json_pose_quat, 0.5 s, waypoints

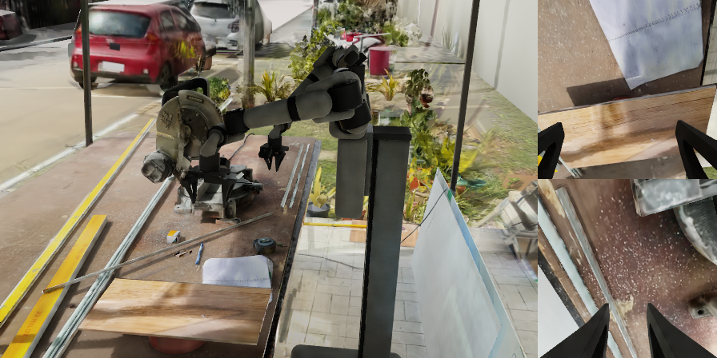R 289 -309 129, 4 -2 -100, 96 -28 5, 30. L 370 422 276, 2 9 -100, -99 15 -1, 89. Camera 12 1789 853, 13 -93 -34, -99 -14 0
{"right": {"position": [0.289, -0.309, 0.129], "rotation": [0.022, 0.801, 0.598, 0.010], "gripper": 0.030}, "left": {"position": [0.370, 0.422, 0.276], "rotation": [0.036, -0.651, 0.757, 0.027], "gripper": 0.089}}

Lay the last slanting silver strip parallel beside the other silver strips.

{"right": {"position": [0.331, -0.112, 0.124], "rotation": [-0.006, 0.843, 0.536, 0.039], "gripper": 0.031}, "left": {"rotation": [0.037, -0.652, 0.757, 0.027], "gripper": 0.090}}
